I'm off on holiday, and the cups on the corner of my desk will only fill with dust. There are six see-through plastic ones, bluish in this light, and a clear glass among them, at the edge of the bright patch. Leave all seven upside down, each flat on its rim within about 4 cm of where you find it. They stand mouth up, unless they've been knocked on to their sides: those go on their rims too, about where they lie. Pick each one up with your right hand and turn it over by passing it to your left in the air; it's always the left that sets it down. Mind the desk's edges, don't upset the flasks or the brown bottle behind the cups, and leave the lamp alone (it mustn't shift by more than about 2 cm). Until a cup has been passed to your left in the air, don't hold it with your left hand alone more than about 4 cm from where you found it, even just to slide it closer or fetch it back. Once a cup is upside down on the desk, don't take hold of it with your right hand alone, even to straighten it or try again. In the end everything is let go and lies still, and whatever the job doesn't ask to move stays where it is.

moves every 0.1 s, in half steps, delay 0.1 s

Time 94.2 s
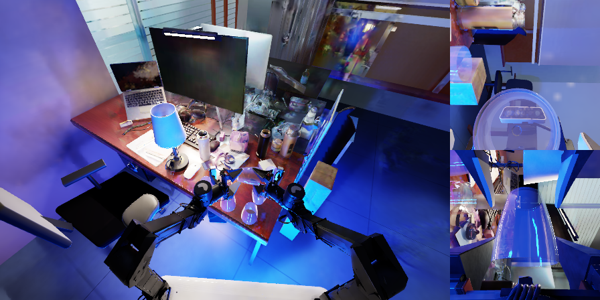C546 R529657366430500572500400500073 L517658363579500562500400500087

L511498513
L511498511
L511500511
L511500513
L507500512
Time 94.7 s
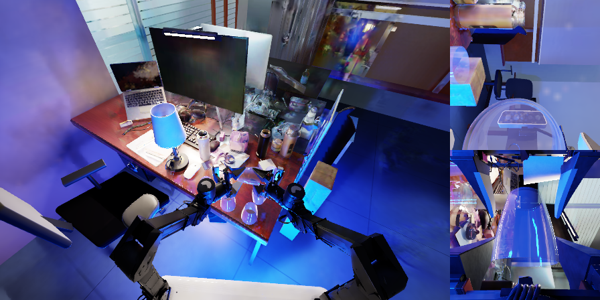C546 R529657366430500572500400500073 L521658365579500562500400500087

L507500510
L507498510
L505498508
L500498506
L500498504
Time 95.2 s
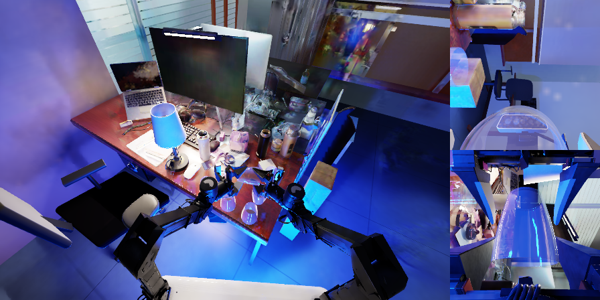C546 R529657366430500572500400500073 L522658367579500562500400501087

L500500504
L498500504
hold
hold
L500498502502500500460
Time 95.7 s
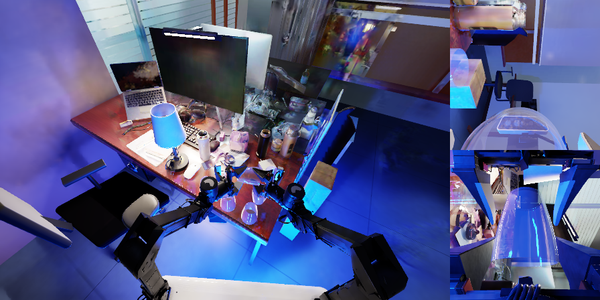C546 R529657366430500572500400500073 L522658367578501562500400501087

L500500500502500500460
L500500500500502500471
L500500500500500500481
L500500500500500500481
L500500500500500500481
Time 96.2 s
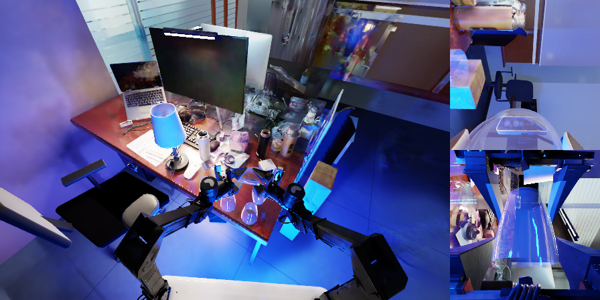C546 R529657366430500572500400500073 L522658367578501562500400501065

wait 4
R502498500500500500516
R502498500500500500516
R504500496500500500513 L500500502
R507500491 L502498504
R515502487 L507498518507500512490
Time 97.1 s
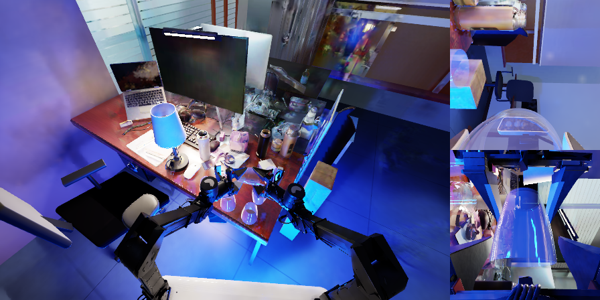C546 R529657366430500571500400500087 L522658367578501562501400501065

R519502483498502500500 L512498531511498521490
R521506481498504496500 L513504539516498533490
R523510480498506494500 L513510541517498539490
R523520484495508488500 L511512543517498541490
R521526489493510482500 L511514543517500541490
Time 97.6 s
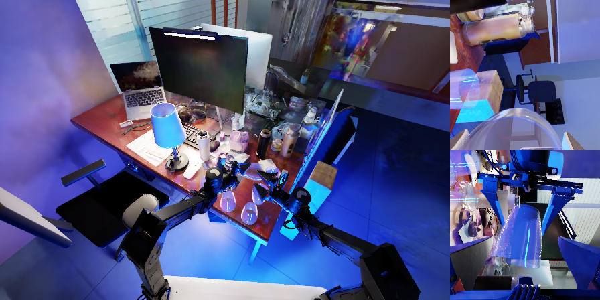C546 R532657361431501572499400500087 L526658375577510563521403491065

R522530493492510474500 L511518541517502541490
R520534495490510469500 L511520541517504543490
R518538495488510465500 L511520539517504543490
R518536497489508461500 L511522539517506541490
R514534497489506459500 L511524537517508541490
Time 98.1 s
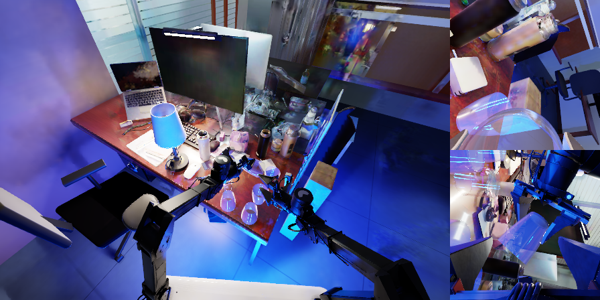C546 R537662359438518576480402506087 L529662385573526563549416477065

R514534497487504457500 L508526536517510541490
R512534495487502457500 L508528534517510541490
R514536495487500455500 L506532534517512541490
R512534495487498455500 L506536530515514541490
R512534497487496455500 L506536528513516541490
